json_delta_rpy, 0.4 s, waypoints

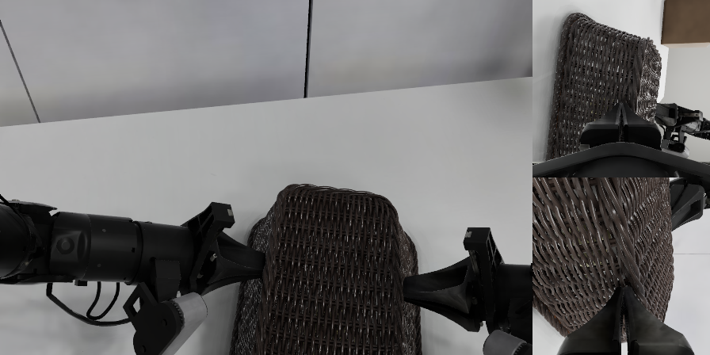R 276 -187 95, 48 76 -44, 35 30 89, 0. L 331 -37 99, 6 -87 -49, -1 -49 87, 0. Camera 5 11 613, 64 -12 -76, -18 -98 0

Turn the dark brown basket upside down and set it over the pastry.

{"right": {"position": {"x": -1.3, "y": -5.0, "z": -4.7}, "rotation": {"roll": 0.2, "pitch": 1.4, "yaw": -0.6}}, "left": {"position": {"x": -0.5, "y": 4.6, "z": -3.0}, "rotation": {"roll": -0.9, "pitch": 1.4, "yaw": -0.3}}}
